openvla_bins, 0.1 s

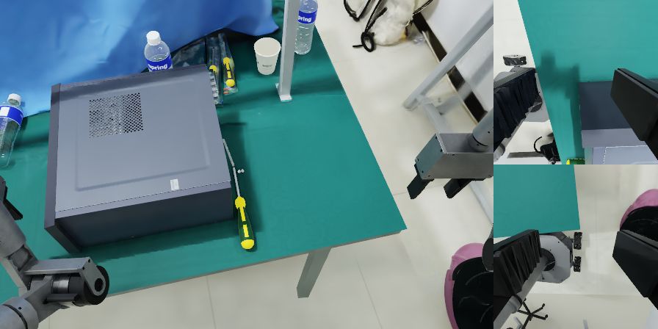R 379 52 867, -12 55 83, 99 -1 15, 72. L -453 135 809, 0 52 85, -15 -84 51, 72. Camera 916, 0 -53 -85

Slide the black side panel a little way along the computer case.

108 121 130 128 120 134 254 128 128 128 128 128 128 254
